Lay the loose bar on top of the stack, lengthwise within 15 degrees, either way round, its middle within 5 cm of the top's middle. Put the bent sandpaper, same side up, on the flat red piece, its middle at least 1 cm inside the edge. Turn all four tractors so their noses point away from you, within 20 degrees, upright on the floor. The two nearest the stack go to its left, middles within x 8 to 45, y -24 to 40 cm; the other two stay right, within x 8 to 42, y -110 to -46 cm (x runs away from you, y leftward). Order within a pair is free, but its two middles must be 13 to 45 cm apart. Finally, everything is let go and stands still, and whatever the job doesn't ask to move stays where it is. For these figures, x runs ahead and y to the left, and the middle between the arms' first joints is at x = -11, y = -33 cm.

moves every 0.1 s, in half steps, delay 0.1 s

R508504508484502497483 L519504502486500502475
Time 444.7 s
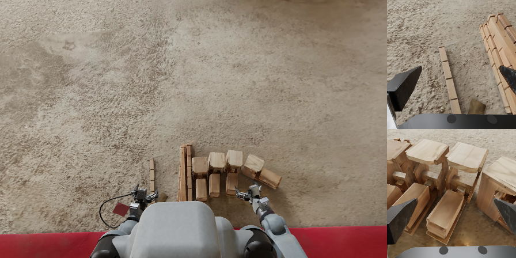C564 R569808317472559576594503533102e606713187 L436806311509559581599502487101e414731170

R516508514469506495483 L538510504469502506475
R516494529470506493488 L553496514469504506482
R514496528470504493500 L551492518472504505500e366550625
R514496528468504493500 L552496516470504504500e262524714
R516496529468506493500e547510586 L550508507460510511500e272512771
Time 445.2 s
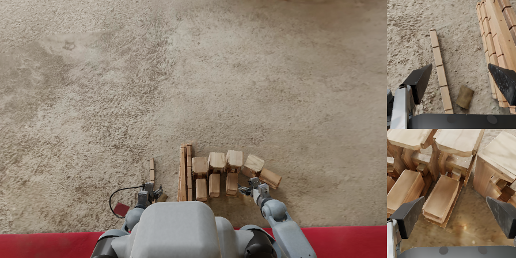C564 R574812319480582553597507525086e614713200 L446808313507578563599501487077e404740188

R513496530470508493500e588452633 L554514497453510512500e334506794
R517502525469506491500 L544516495449512517500e392502789
R524508519466504487500 L537518496447512521500e444500771
R522508520465506489500e548422665 L532514501450512519500e487500743
R527506523466506487500e527422663 L535508511453512517500e518498711
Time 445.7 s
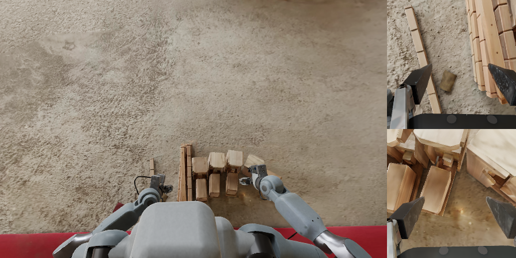C564 R577813323487594530598508516086e628704228 L458811312508593536599498483077e381743232

R530506522465508485500e507420663 L539504521459510515500e524472705
R539506521460510482500e491406684 L540504528467506510500
R556504527453514477500e472380717 L532506527472506509500
R592496529461496474500e463338713 L513506519483534508500e512434612
R633486535469478471500e458310696 L496502520499560506500e488362628
